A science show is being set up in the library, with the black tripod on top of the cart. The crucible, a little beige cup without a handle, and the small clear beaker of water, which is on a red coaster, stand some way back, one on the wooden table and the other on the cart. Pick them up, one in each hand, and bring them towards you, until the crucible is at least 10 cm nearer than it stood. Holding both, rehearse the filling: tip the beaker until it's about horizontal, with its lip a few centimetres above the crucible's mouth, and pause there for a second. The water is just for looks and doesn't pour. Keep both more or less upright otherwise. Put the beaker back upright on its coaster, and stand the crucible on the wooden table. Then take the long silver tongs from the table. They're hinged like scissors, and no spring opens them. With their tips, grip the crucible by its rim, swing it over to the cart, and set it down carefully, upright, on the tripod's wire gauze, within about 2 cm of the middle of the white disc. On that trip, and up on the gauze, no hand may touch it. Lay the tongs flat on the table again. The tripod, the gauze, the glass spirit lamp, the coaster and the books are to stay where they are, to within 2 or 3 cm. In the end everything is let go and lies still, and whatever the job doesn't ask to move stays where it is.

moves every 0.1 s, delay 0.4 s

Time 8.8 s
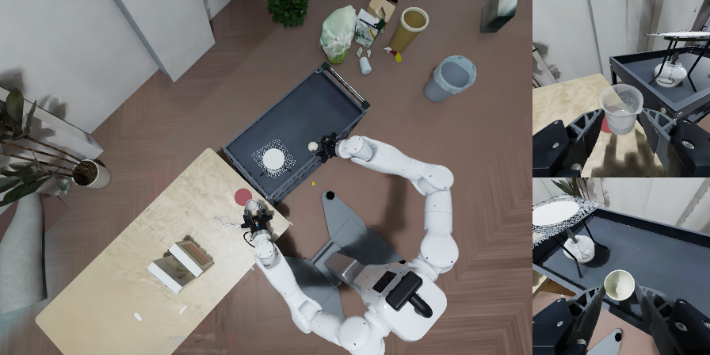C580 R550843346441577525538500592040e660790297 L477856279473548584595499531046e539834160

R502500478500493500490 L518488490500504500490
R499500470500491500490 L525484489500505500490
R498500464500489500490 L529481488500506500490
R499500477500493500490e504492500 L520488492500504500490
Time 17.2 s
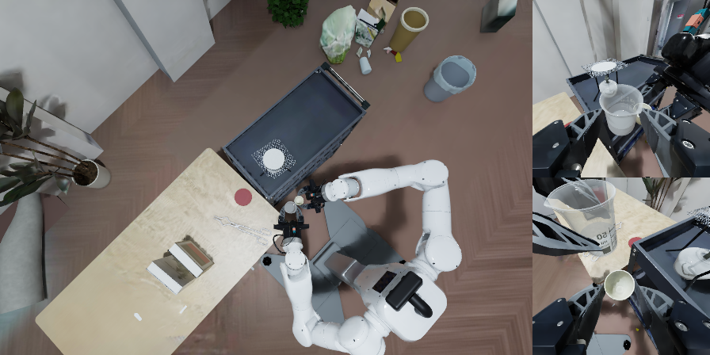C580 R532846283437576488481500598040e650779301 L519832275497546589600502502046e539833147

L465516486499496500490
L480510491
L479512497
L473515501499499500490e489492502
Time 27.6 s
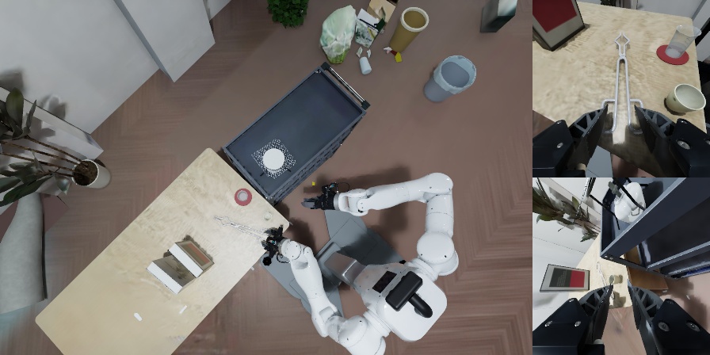C580 R538851282420559506557573538022e668802291 L491883240440577522534499594041e561842154

L499504498499500500460
L500504498499500499474
L500504498499500499479
L499504498499500500479
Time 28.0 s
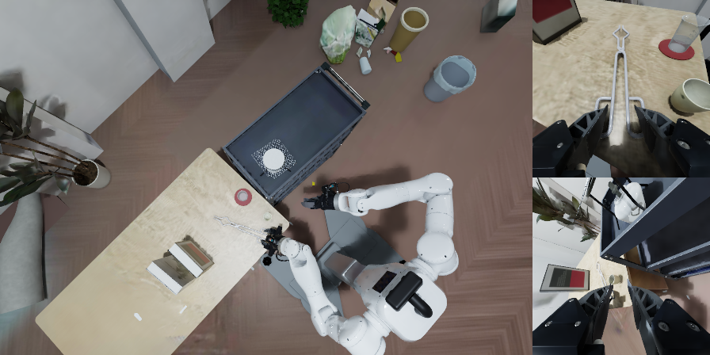C580 R538851282420559506557573538022e668802291 L490887241439576523534499594034e560842155

L500504498499500500479
R497501493499501501500 L500490498
R494501487498503502500 L500477498
R491502479498503502500 L499465497501503500490
R491503477497502501500 L499461495501506500490
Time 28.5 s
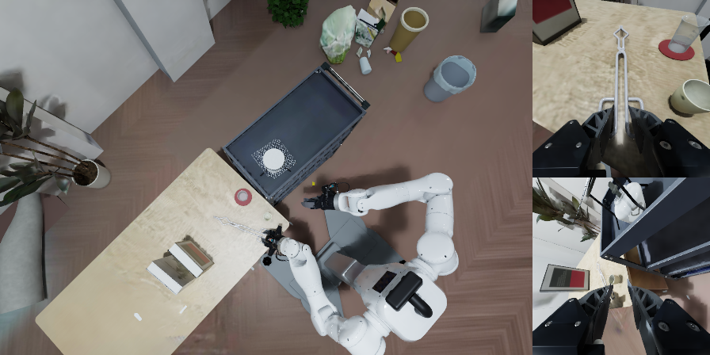C580 R538851282420559506557573538022e667802291 L490887241439576522534499594022e560842155

R492503478497502501500 L498466492501505500490
R489503475497503502500 L499474488500509500490
R486504467496504503500 L500481482499514500490e476488463
R490503473496503502500 L498487484500509500490e471486465
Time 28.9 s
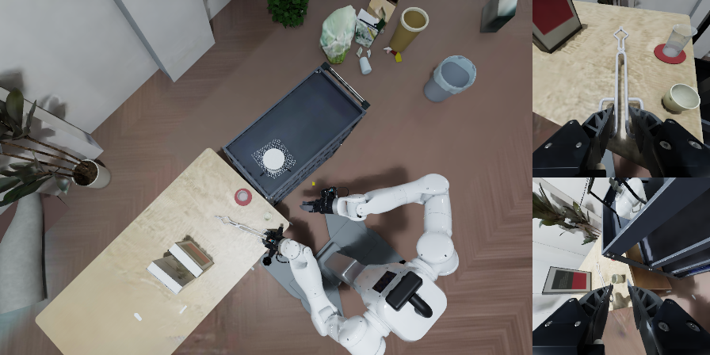C580 R535851277419558508557575534022e665805290 L491879240442578523538501593022e560842154

R490503472496502502500 L496489482498510501490
R487502471497504502500 L501491482498514500490
R490504473497503501500 L498492484499510501490e475477466
R489503473496503502500e484520485 L499492484499510501490e470470463
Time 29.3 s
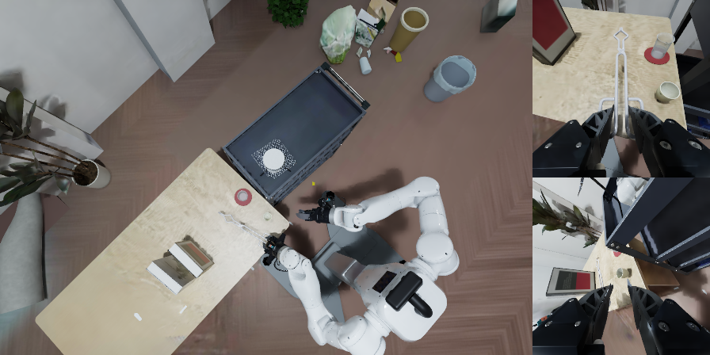C580 R531852267418556510556578527022e659811288 L492871235447579531551500586022e556840145

R487504470496505502500e481523481 L501491481498515501490
R489503474496503502500 L498492484498511501490
R488502473496502502500 L497492483498510501490e475461471
R487504472496505503500 L502492482499514499490e470446465
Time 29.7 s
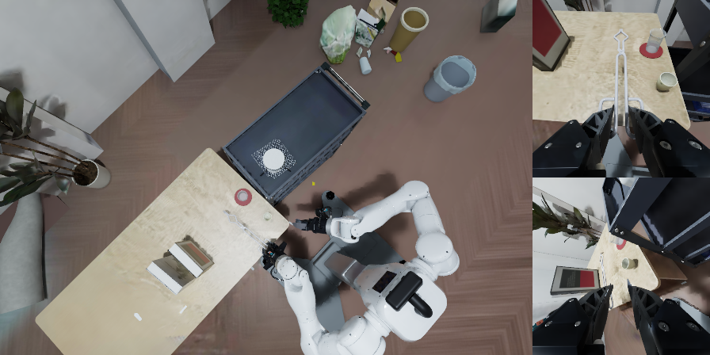C580 R527853257417554512555581521022e653818284 L493869229454580538564500577022e547832131

R490503472497503502500 L498493482497511501490
R490505472497503501500 L497493483497510502490
R486504471496505502500 L502491483499514500490e478436479
R490504473496502502500 L499493485499511501490e478439485
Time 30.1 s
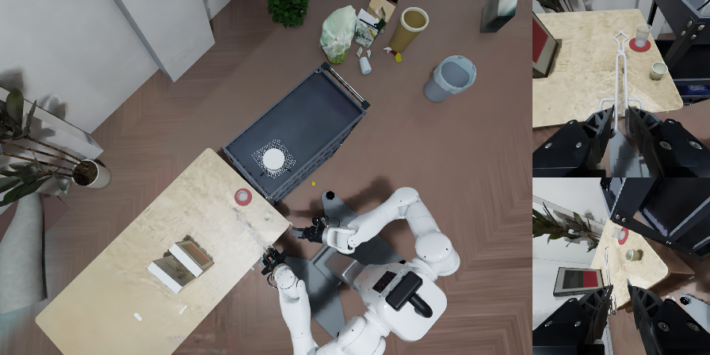C580 R523854248416552515553583514022e646825278 L495867223464582545577499563022e538818118

R490503473496502502500e490517472 L498494482496512502490
R487504471496505502500e487520462 L502493481498515500490
R490503474496504501500 L499493485498511501490
R486504480497503501500 L501496484498510499490
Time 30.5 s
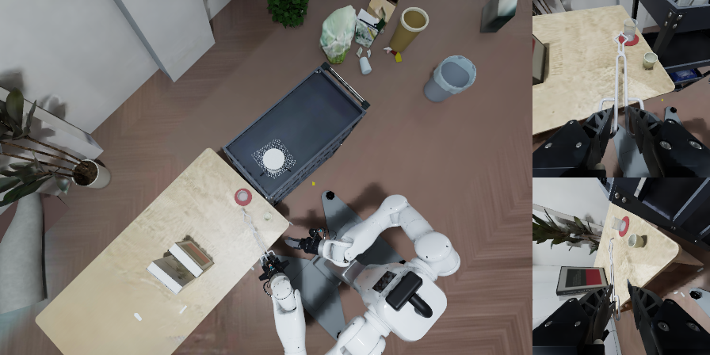C580 R518856236415550517552585507022e638831270 L496865216473583549587500549022e531798109

R482507483497503502500 L502495485499511499490e515503488
R482507481497503502500e492512465 L499494486499509500490
R491505490e500510472 L498496492500505500490
R492505497 L498499495500503500490
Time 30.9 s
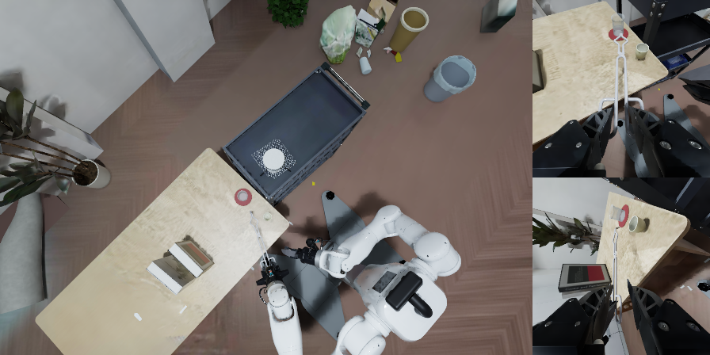C580 R514857227415549519550587500022e634836259 L497863210482585550595501532022e529784105

R488505503 L500501495500504500490
R488506501 L500501495500505500490
R490504502e497502489 L499500496500504500490
R492502502e499503489 L498499497501503500490
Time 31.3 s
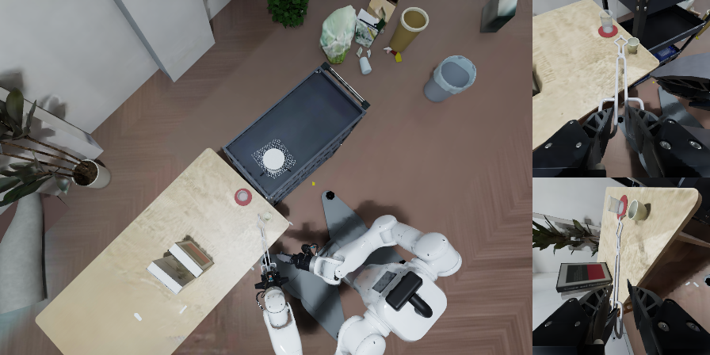C580 R509859222414548521548588496022e631840249 L498862205489586550598500521022e533785102

R493503501 L499499498501502500490
R492503501 L499500498500502500490e498493500
R493503501 L500500498500503500490e497492500
R494502501 L500500498
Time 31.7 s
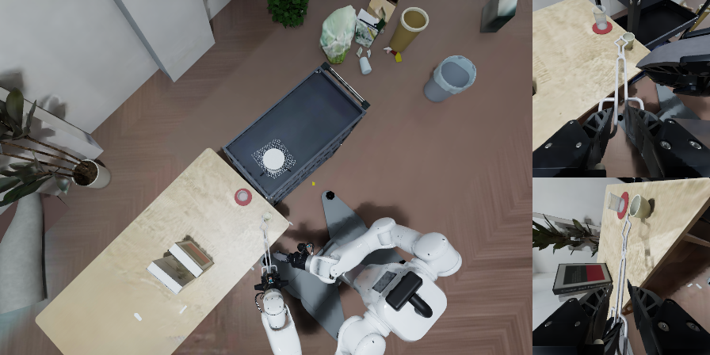C580 R505861222414547521548588497022e630840246 L499863202493586550599500515022e534784101

R496500501
R498500501 L498498502
L498497502
L499498502
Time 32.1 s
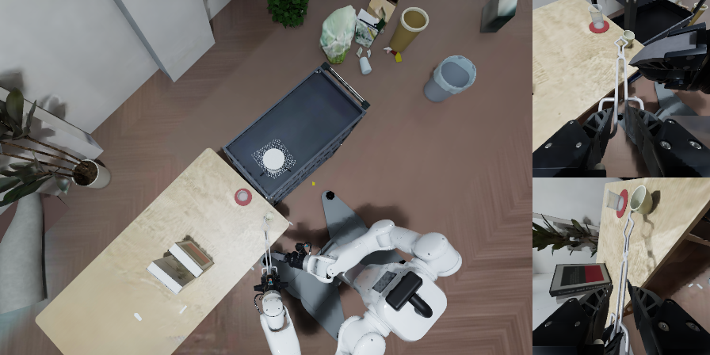C580 R502863223415548521548588496022e629840245 L499863201495586550599499512022e534783101

L499498502
hold
hold
hold
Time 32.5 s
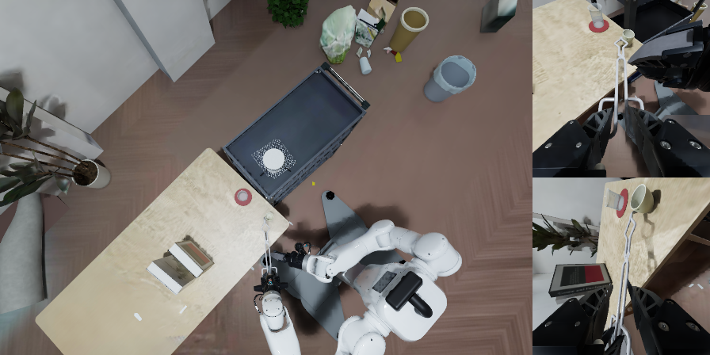C580 R502863223415548521548588496022e628840244 L499863201495586550599499511022e534783101

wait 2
L500500500500499500490
L500500500501498500490
L501500499501497500490
L502500500503498500490
L501501500504499500490
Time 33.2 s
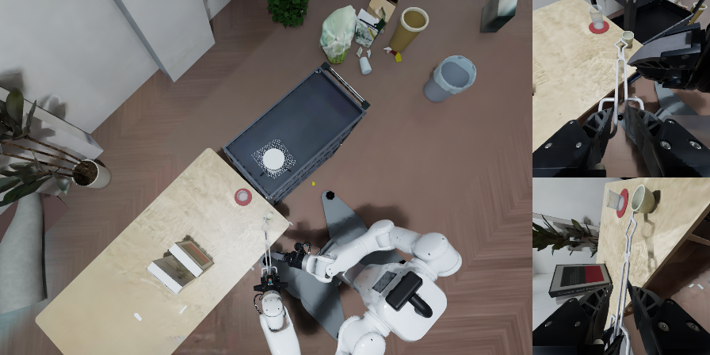C580 R502863223415548521548588496022e628840244 L498863201495586550599500511022e534783101

L501501499505499500490
L501501498506500500490
L500501498505500500490
L499502497504500500490
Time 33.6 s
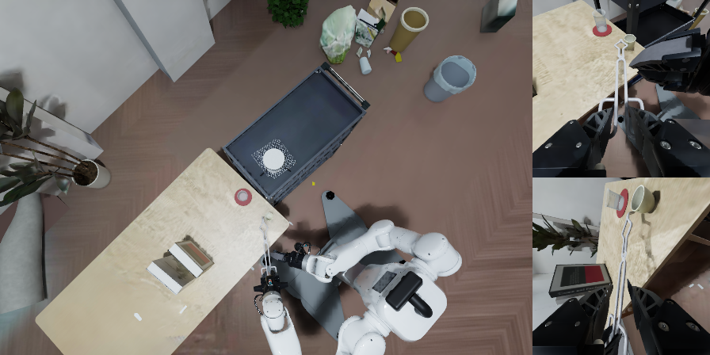C580 R502863223415548521548588496022e628840244 L498862201493584553599500514022e536784100

L499501498503501500490
L499502498
hold
hold
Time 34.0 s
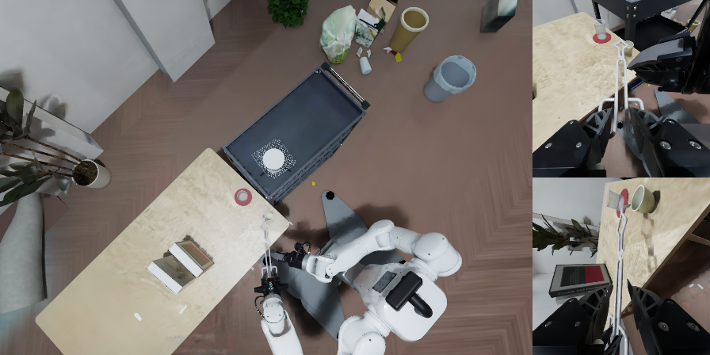C580 R502863223415548521548588496022e628840244 L499862202493580560599499512022e539785098

hold
hold
hold
hold
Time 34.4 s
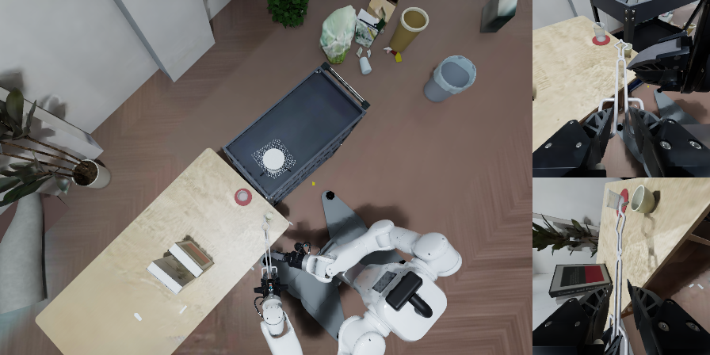C580 R502863223415548521548588496022e628840244 L499862201494579561599499511022e540786097

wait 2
R496501500
R493503501
R493503502
R495502502
R495502501500500500494
R494503501500500500494
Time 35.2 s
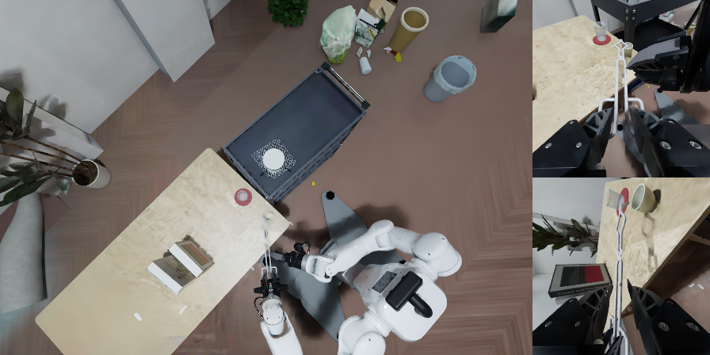C580 R501864223415548521548588496022e627840244 L498863201494579561599499512022e540786097

R494504502
R496502501
R499501500500500500483
R500500500500500500483
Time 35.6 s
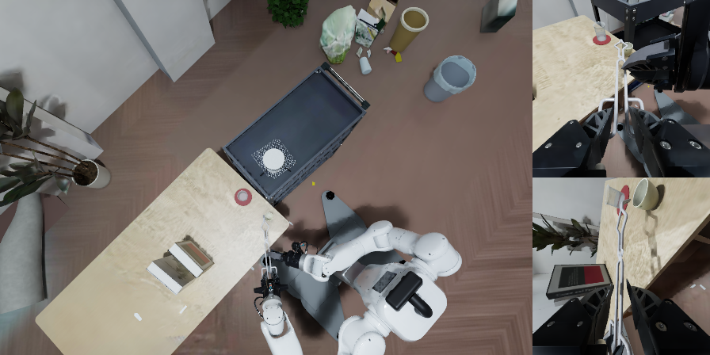C580 R498865223415548521548588496018e626840243 L498863201493579561599499512022e540786097

R500499500500500500495
hold
hold
hold
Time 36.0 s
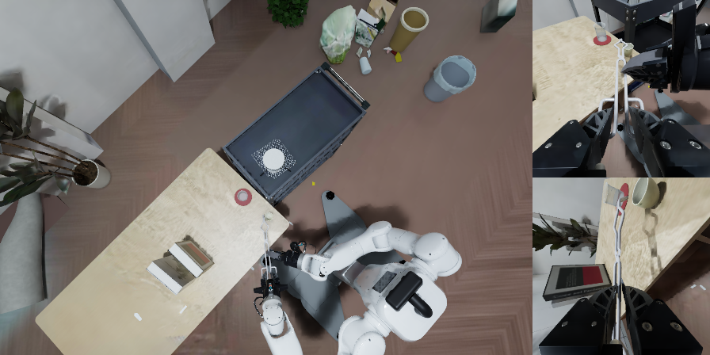C580 R497866224415548521548588496004e625839243 L498863201493579561599499512022e540786097

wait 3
R501499500 L501500499501500500514
R502499499 L501500498501500500512
R502500498 L499501497500500501522
R503502498 L495500498500500501513
R502504498 L494501498500500500515
R502505498 L492502498500500501509
R502509499 L494505500
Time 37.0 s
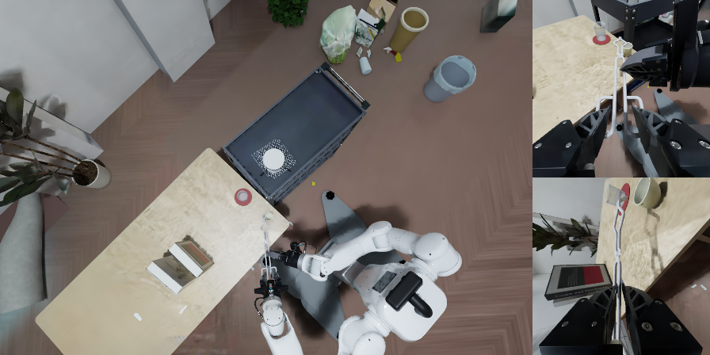C580 R497865224414547521548588496004e625839243 L499863200494579561599499512036e541786097

R501511499 L497508500
R501512499 L498508500
R501511498 L498507500
R501508498 L498505500
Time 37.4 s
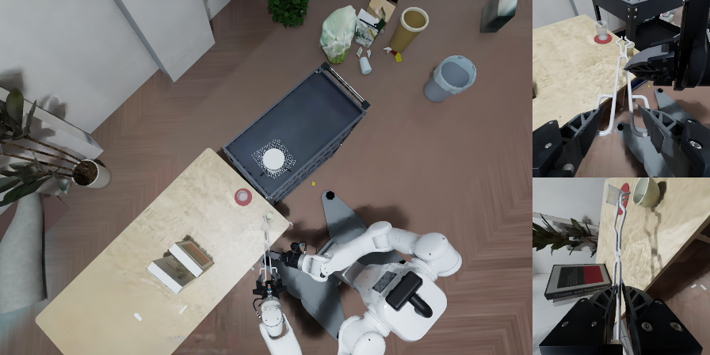C580 R497865223414547521548588496004e625840243 L497864200493579561599499512053e541786097

R501506499 L499503500
R501504499 L498501501
R501503499 L498500501
R501503499 L498499501
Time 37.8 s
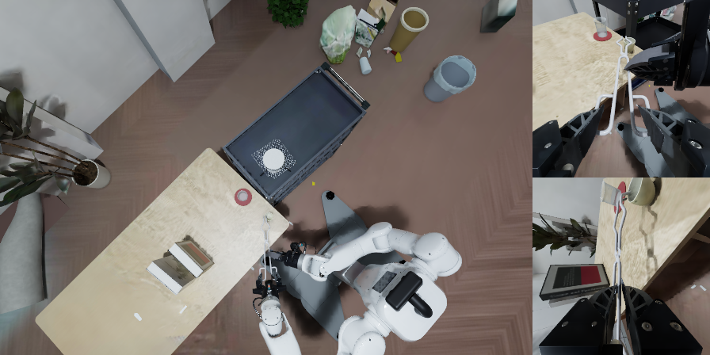C580 R498869223415547521548588496004e626840242 L497867199493579561599499512053e539785098

R501502499 L498499500
R501502499 L502499501500500500484
L506500501500500500484
R502501500 L509500502501500500476
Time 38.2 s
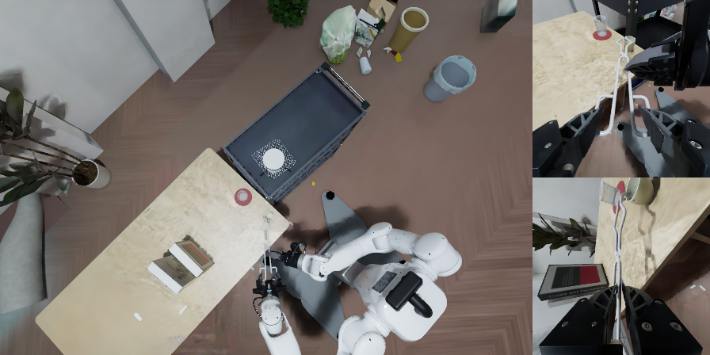C580 R498870223414547521548588496004e626840242 L497868199494579561599499512053e539785098

R504501500 L510500501500500500483
R503501500 L507500500500500500470
R502501500 L504500500500500500476
L503500500500501500477
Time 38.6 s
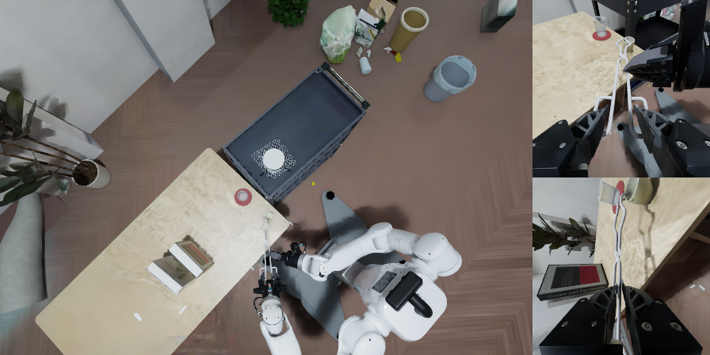C580 R498870223415548521548588496004e626840242 L498868200493579561599499512035e539785098

L502499501500501500477
L502499501500500500477
R501497501 L502496501
R501494501 L502493501
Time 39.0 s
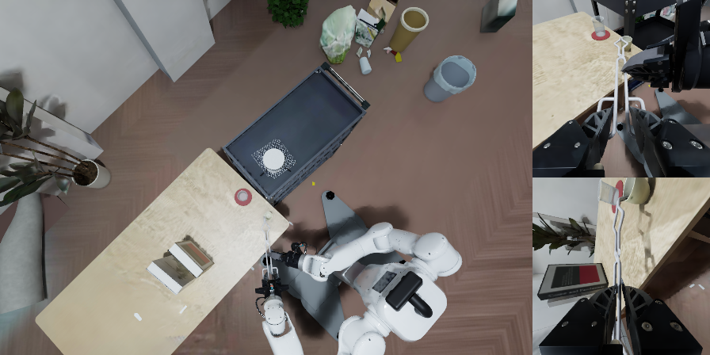C580 R498870222415548521548588496004e627840242 L500868200493579561599500512023e540786097

R500487501 L501486501
R500482501 L500481501
R499476502 L500476501
R499473501 L500473501
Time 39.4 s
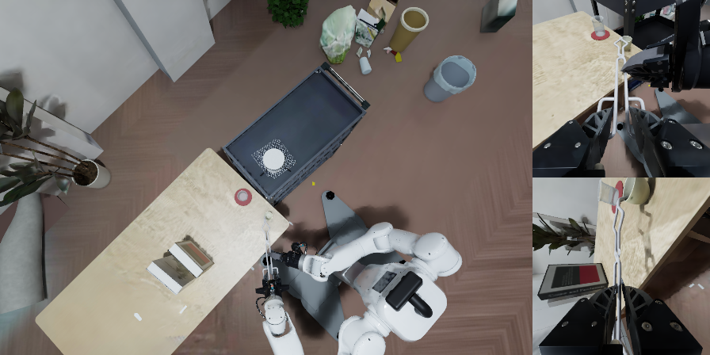C580 R499869222415548521548588496004e627840242 L500867200493579561599500512023e541786097

R499482502 L499482501
R499494502e501501497 L499494501
Re502502496
hold
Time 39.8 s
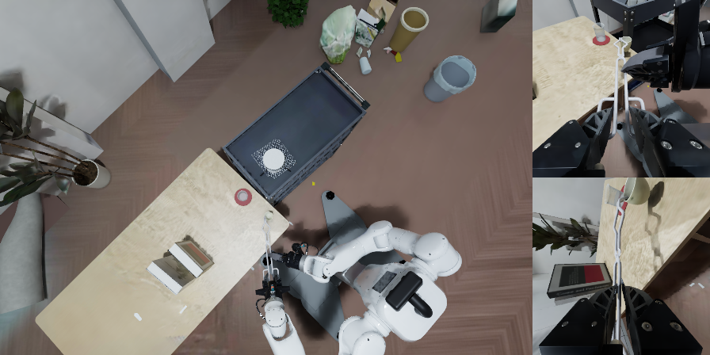C580 R499862222415548520549587496004e626840243 L500859200493579561599499512023e544786096

hold
hold
R497489505 L497489505
R493479510 L493479509
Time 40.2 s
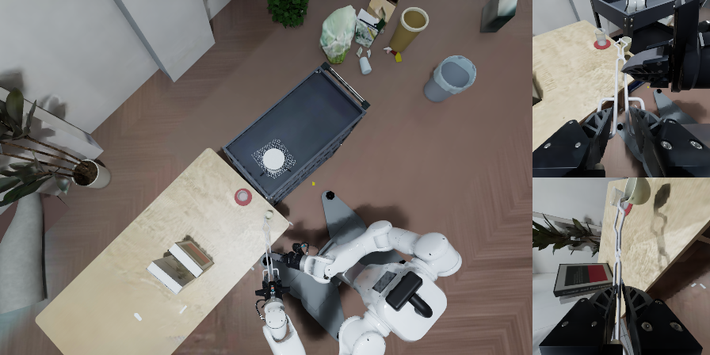C580 R499859222415548521548588496004e625839244 L500856200493579561599500512023e545786095

R488464516 L488464516
R486456519 L486457518
R484450522 L483452521
R483449522 L483451522
R483449522e477486505 L483450522
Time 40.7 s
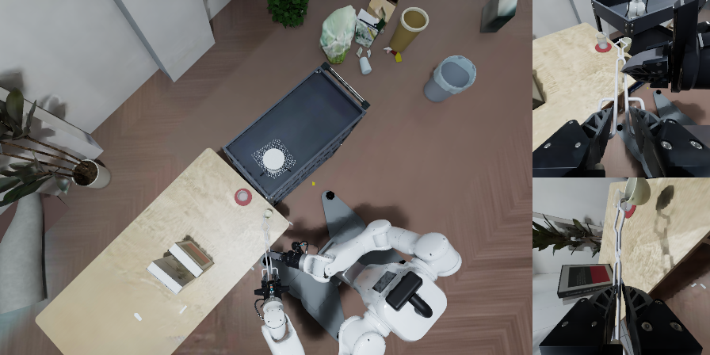C580 R497854225415549520549587496004e622838245 L499851202493579561599499512023e542786096

R484449522e476485503 L483450521
R485449524 L484451523
R486449526 L485451525
R491452530 L490454529
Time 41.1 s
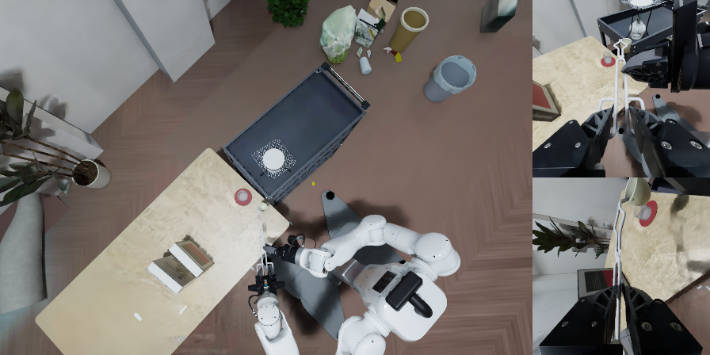C580 R491835233415549520549587496004e614833250 L493832210493579561599499512023e534782101

R495454534 L494456533
R501466534 L500467533
R507476533 L505477531
R510483531 L508484530
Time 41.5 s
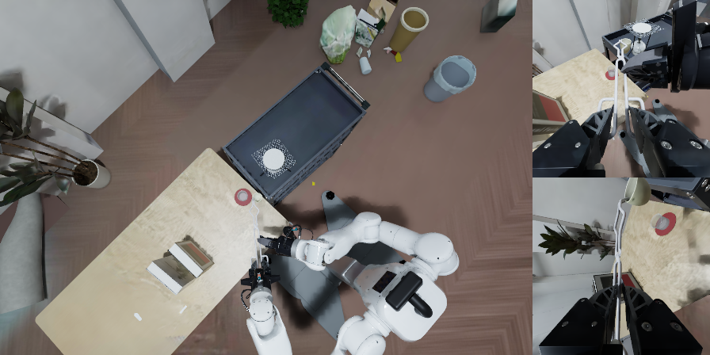C580 R486816242415549520549587496004e605826253 L487813220494579561599499512023e524773109

R513488532 L512490531
R517495533 L516496531
R519498532 L518499530
R520500531 L519501530e498471525
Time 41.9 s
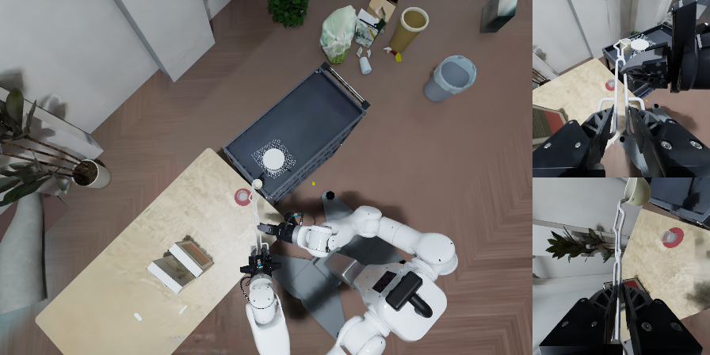C580 R487803255415548520549587496004e603821260 L488801233493579561599499512023e517760119

R520502531 L519503529e500469526
R518503526 L517503525
R513501519 L512502517
R510505514e515500511 L509506513
